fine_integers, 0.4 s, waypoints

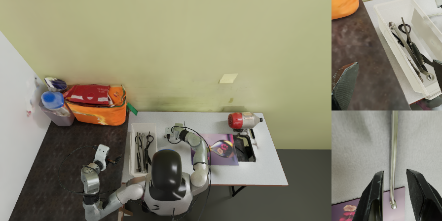R 370 -90 48, 23 -12 -97, 96 -11 24, 23. L 161 280 255, 73 -33 -60, -37 -93 5, 82. Camera -152 21 1124, 56 -1 -83, 0 -100 1
37032,-9009,4769,21734,19091,1368,2350,16077,28039,25500,25905,-4669,12745,8220

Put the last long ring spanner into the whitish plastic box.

38041,-9376,1317,21721,18880,1594,2412,16082,28028,25511,25906,-4683,12747,8220
